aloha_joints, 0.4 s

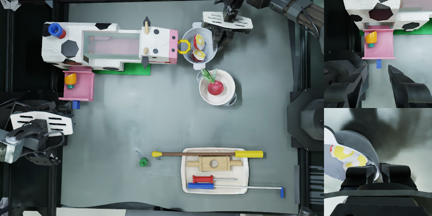R joints -50 29 2 29 77 33, 233 -131 52, -50 20 -85, -11 -98 -17, 2. L joints -22 -39 47 22 91 70, 39 323 183, 41 0 -91, -5 -100 -2, 37. Camera 9 3 859, 3 5 -100, 0 -100 -5
[-0.377, -0.683, 0.814, 0.383, 1.592, 1.217, 0.60, -0.881, 0.501, 0.034, 0.507, 1.343, 0.578, 0.04]

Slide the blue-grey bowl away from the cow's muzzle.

[-0.377, -0.683, 0.814, 0.383, 1.592, 1.217, 0.61, -0.906, 0.473, 0.095, 0.503, 1.317, 0.535, 0.00]
